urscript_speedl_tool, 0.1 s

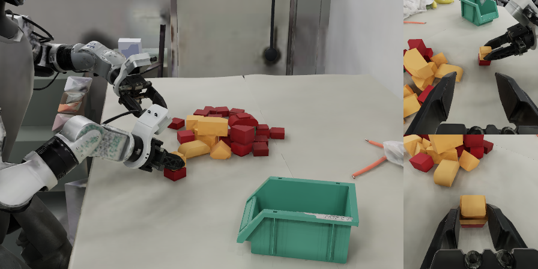R -56 483 996, 64 51 58, 68 0 -74, 31. L -100 422 1106, 59 38 -71, -76 -2 -64, 52. Camera 516, 0 39 92, 100 0 0

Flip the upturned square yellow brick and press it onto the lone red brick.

speedl(in_tool([-0.027, -0.002, 0.008, -0.09, -0.11, 0.06]), a=5) # right
rq_move(255) # right
speedl(in_tool([0.001, -0.003, 0.002, 0.00, 0.00, 0.00]), a=5) # left
rq_move(96) # left
